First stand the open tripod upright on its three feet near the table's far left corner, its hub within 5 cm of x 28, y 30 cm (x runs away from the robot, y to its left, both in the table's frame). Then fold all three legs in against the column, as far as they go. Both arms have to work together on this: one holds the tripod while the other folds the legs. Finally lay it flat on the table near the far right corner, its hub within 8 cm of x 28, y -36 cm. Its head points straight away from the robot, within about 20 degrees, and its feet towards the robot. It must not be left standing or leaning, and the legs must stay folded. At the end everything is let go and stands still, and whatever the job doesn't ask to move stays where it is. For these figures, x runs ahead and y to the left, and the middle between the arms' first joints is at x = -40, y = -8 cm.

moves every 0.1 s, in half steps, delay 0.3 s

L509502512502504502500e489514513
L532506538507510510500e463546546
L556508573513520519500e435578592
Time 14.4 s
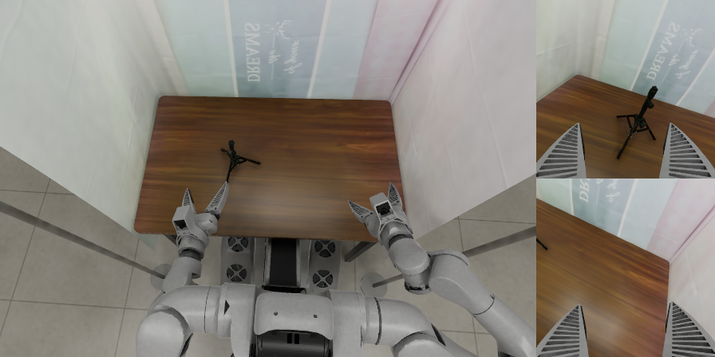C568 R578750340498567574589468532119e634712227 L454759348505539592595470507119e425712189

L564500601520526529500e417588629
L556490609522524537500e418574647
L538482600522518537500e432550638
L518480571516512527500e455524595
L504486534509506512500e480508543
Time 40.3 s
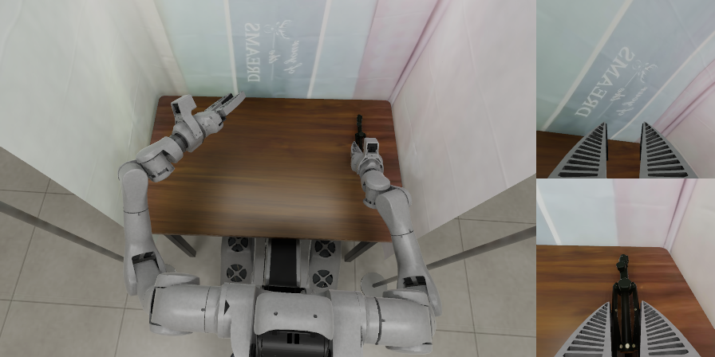C568 R588796406510563577599491495041e594755263 L477730414557525578571438467049e410741274

R496502506
R496502506
R496504506
R496506506
R496506504
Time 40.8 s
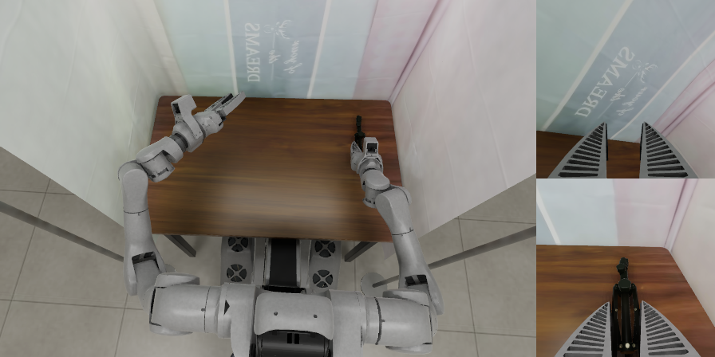C568 R589796407510563577599491494041e595754263 L477730414557525578571438467049e410741274

R496508504
R494508502
R494508500
R496508498
R496508498
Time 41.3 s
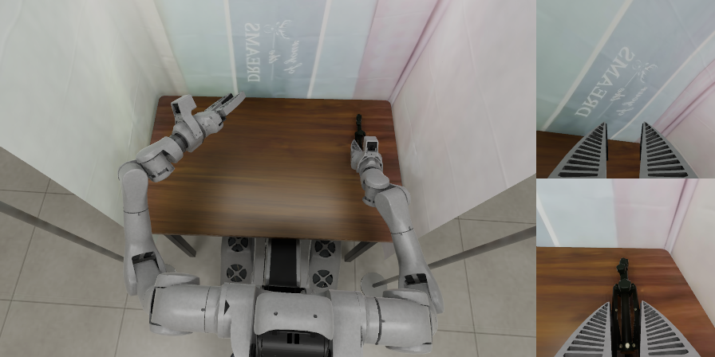C568 R589796408510562578599491494041e595754264 L477730414557525578571438467049e410741274

R494508498
R494508498
R496508498
R496508498
R494508498
R494508498498500500540
R496508498498500500540
R496504498498500500523
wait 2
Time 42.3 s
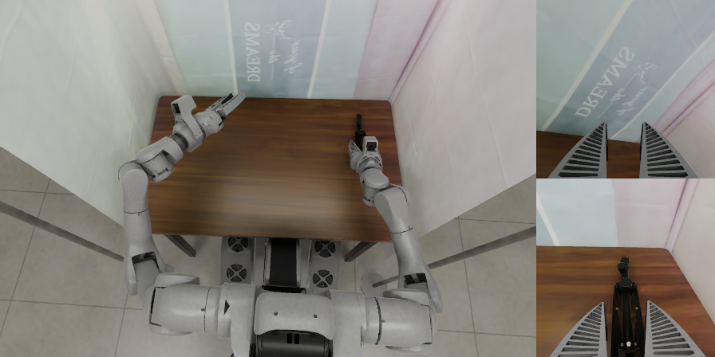C568 R589797408510563577599491494066e595754264 L477730414557525578571438467049e410741274

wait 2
R500484494
R497466488
R501436480
R498422472
R496420470
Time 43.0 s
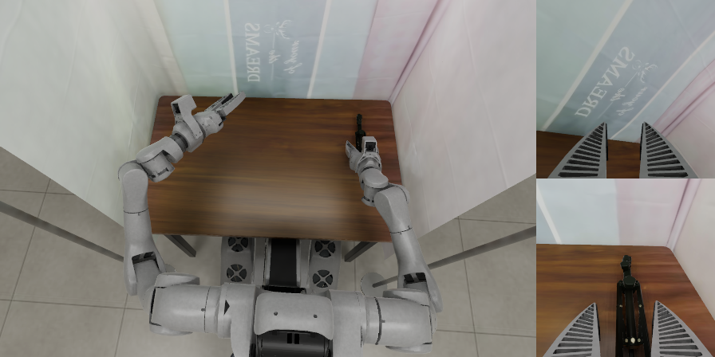C568 R588797407510564576599491495079e594754264 L477730414557525578571438467049e410741274

R494420470e497498516
R497448484e507496512
R508476500
R506494502
R506494502
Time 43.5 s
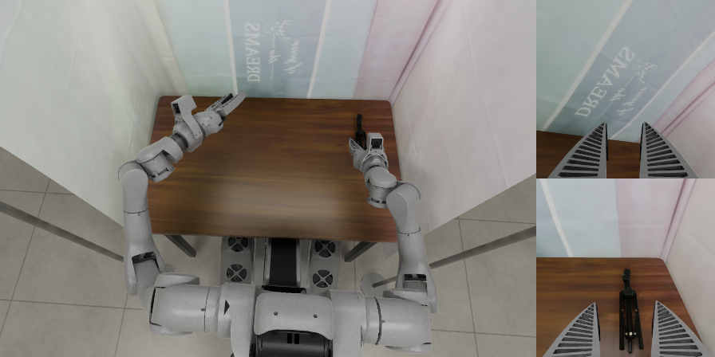C568 R586778400509564576600492495079e592754267 L477730414557525578571438467049e410741274

R506494502
R506494502
R504496500
hold
hold
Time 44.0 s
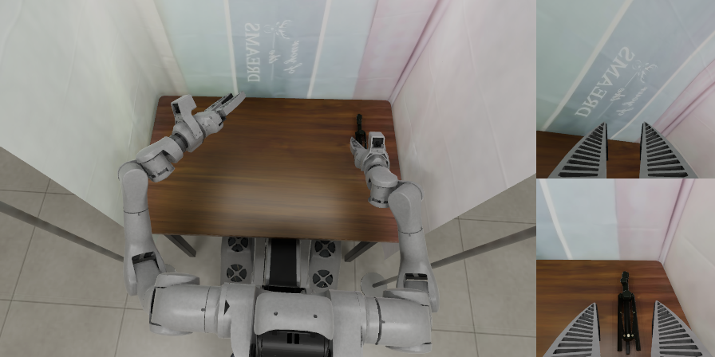C568 R587777400510564577599491494079e593754268 L477730414557525578571438467049e410741274

hold
hold
hold
hold
hold
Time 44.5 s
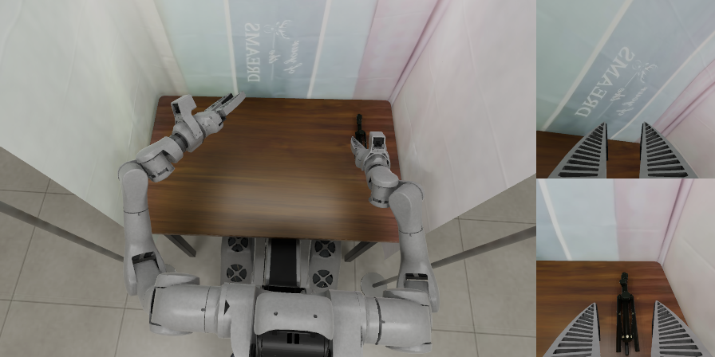C568 R587776400510563577599491494079e593754268 L477730414557525578571438467049e410741274

hold
hold
hold
hold
hold
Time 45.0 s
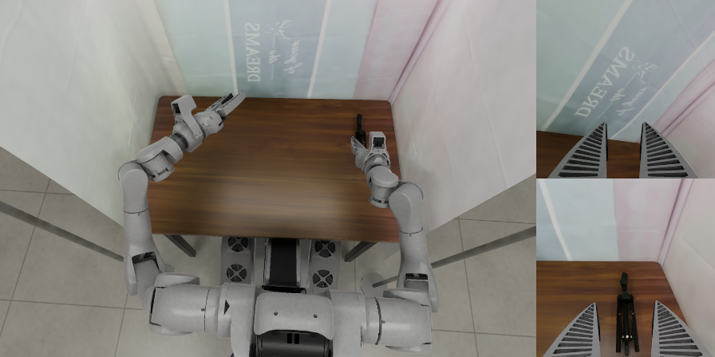C568 R587776400510563577599491494079e593754268 L477730414557525578571438467049e410741274

hold
hold
hold
hold
hold
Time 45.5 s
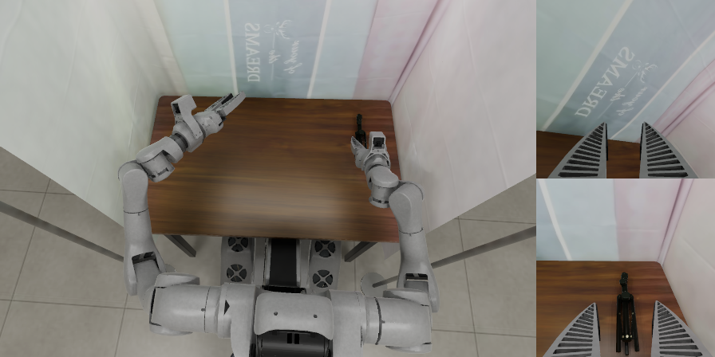C568 R587776400510563577599491494079e593754268 L477730414557525578571438467049e410741274

done
